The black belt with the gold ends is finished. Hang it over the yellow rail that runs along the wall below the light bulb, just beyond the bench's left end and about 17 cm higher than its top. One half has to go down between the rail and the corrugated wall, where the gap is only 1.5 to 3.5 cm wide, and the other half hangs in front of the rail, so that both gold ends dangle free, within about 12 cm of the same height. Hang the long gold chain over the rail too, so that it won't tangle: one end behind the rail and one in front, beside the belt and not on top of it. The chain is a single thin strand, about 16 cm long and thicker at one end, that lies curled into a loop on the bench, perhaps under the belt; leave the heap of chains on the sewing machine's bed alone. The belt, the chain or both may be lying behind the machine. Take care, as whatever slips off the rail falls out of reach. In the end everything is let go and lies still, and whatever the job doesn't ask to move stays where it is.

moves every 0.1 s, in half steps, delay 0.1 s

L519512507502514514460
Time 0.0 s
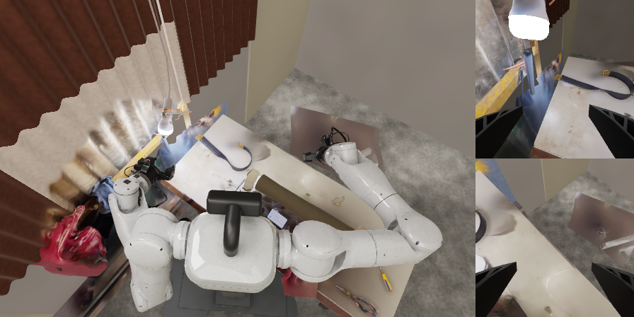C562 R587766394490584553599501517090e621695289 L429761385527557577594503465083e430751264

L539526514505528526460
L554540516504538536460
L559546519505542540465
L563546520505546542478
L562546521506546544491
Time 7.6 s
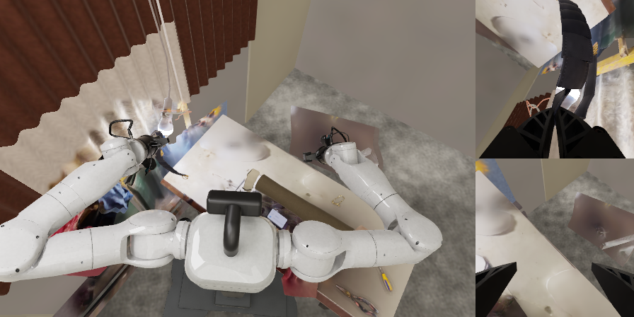C562 R587766394490584553599501517090e621695289 L425721387516572568404528492007e386652273

L396474499500500506494
L405478503
L427486505499498502494
L436490507
L452494507499500502494
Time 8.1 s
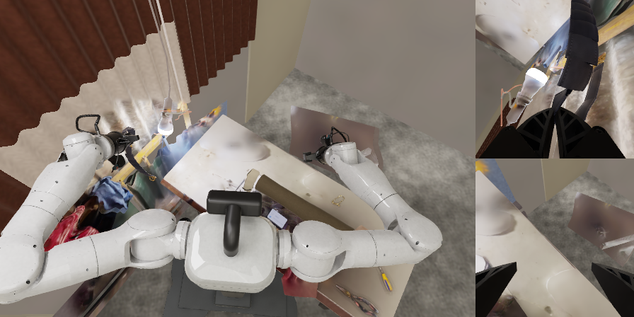C562 R587766394490584553599501517090e621695289 L405717387514573567404525493007e390650266

L462498506
L475498507
L482500503
L492502500
L496502501
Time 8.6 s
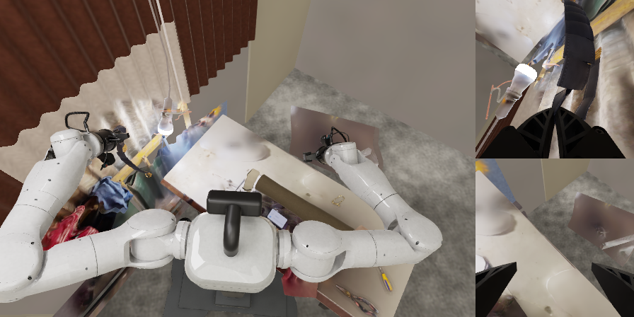C562 R587766394490584553599501517090e621695289 L399716388514574566403525493007e389651266

hold
hold
hold
hold
hold
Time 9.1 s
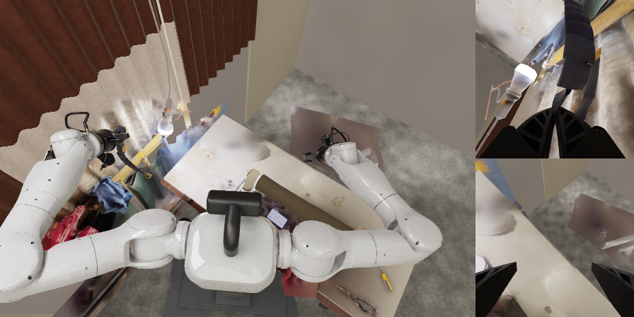C562 R587766394490584553599501517090e621695289 L399716388514574566403525493007e389651266

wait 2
L499504504502500501494
L500510508
L504528507502500501494
L506538509504500501494
L507548504
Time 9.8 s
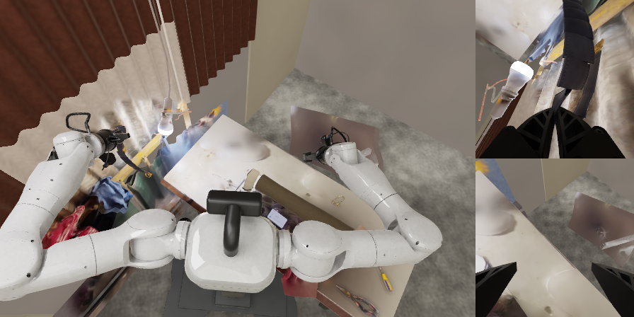C562 R587766394490584553599501517090e621695289 L399720391512571569403523493007e388652268

L504550501
L503552497
L505554497
L505558497498498499494
L503562495498496499494
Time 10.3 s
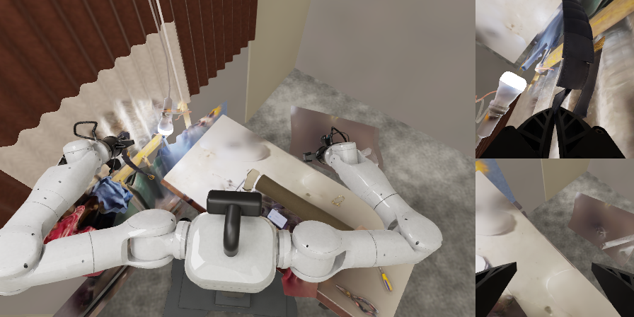C562 R587766394490584553599501517090e621695289 L398732392511571570403523492007e385655271

L498564494496494499494
L498562492495492497494
L500550494495494497494
L500540494496494499494
L497532497
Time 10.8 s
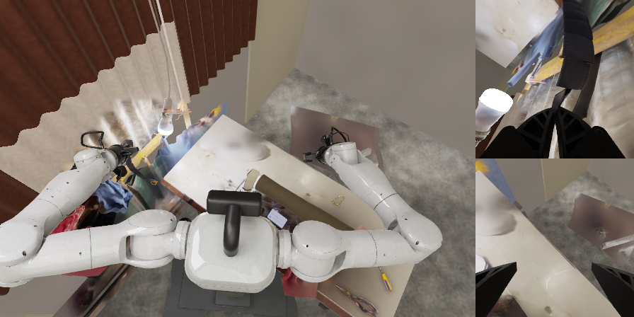C562 R587766394490584553599501517090e621695289 L397744391507572569404523485007e383658276

L501530496498496499494
L499524496
L499518496
L499514498498498501494
L499514498
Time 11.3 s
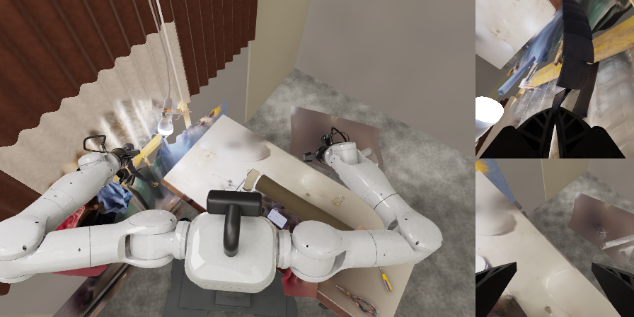C562 R587766394490584553599501517090e621695289 L396750390505573568404523483007e382660278

L502512499499498498494
L499512498
L499512498498498499494e501496510
L499510498
L499506498
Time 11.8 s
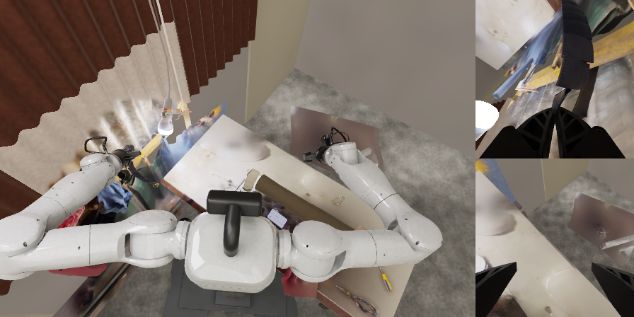C562 R587766394490584553599501517090e621695289 L396752390505574567405524481007e381660279

hold
hold
hold
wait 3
L498518499498490501494
L493538498495482503494
